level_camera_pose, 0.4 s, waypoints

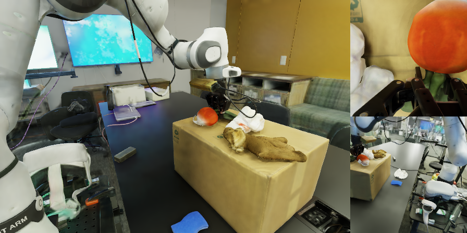R 181 262 711, 12 99 7, -50 0 87, 30. Camera 560, -1 35 94, 100 4 0
R545566428512599507450500587030

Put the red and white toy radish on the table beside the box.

R543557431512599507451500587000
